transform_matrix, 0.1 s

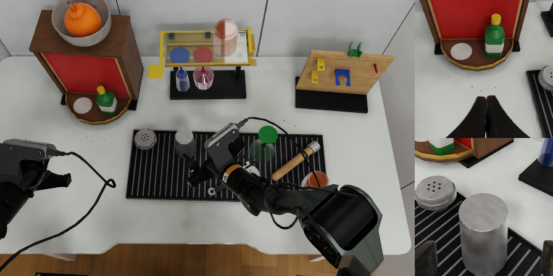R 345 -18 116, 67 56 -49, 64 -77 0, 73. L 275 302 259, 81 -11 -58, -14 -99 -1, 0. Camera -2 -38 1001, 39 0 -92, 0 -100 0
right matrix: 0.380 0.641 0.667 0.345 0.312 -0.767 0.560 -0.018 0.871 -0.005 -0.492 0.116; gripper: 0.073
left matrix: 0.572 -0.138 0.809 0.275 -0.087 -0.990 -0.108 0.302 0.816 -0.008 -0.578 0.259; gripper: 0.000

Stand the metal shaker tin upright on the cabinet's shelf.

right matrix: 0.384 0.650 0.656 0.342 0.324 -0.760 0.564 -0.015 0.865 -0.004 -0.502 0.114; gripper: 0.074
left matrix: 0.573 -0.139 0.808 0.275 -0.086 -0.990 -0.109 0.302 0.815 -0.007 -0.580 0.259
